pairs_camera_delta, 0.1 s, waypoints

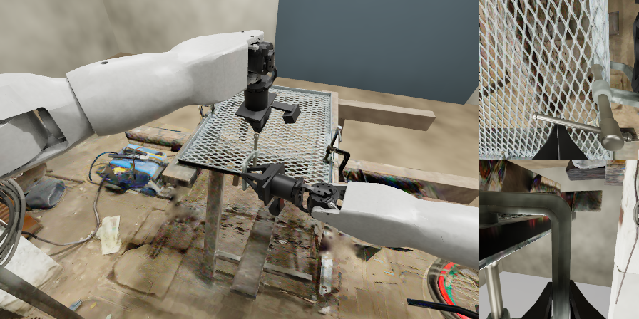R 18 39 640, -81 -25 53, -57 57 -59, 14. L 48 -82 642, 8 60 80, -45 74 -50, 0. Base. Camera 1333, 0 -72 -69

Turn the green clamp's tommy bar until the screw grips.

R: position x=+0 y=-1 z=-1 rotation rx=+0.6 ry=-0.2 rz=+0.0 grip=-14 | L: position x=+18 y=+6 z=-5 rotation rx=+0.2 ry=+0.5 rz=+0.4 | base forward=+0 left=+0 turn_left=+0.0
